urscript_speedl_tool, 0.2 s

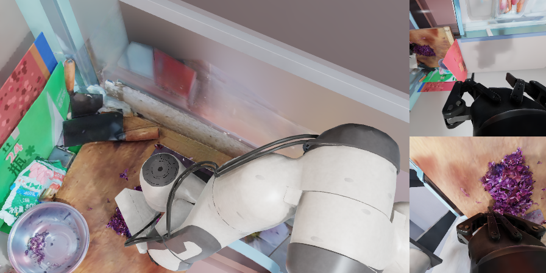R -81 1216 330, 0 100 1, -45 -1 89, 0. L -255 851 -179, -45 87 21, -47 -3 -88, 88. Camera 1250, 0 91 41, 100 0 0

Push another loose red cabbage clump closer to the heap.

speedl(in_tool([0.000, 0.006, 0.026, 0.01, -0.01, 0.00]), a=5) # right
rq_move(255) # right
speedl(in_tool([0.000, 0.000, 0.000, 0.00, 0.00, 0.00]), a=5) # left
rq_move(0) # left
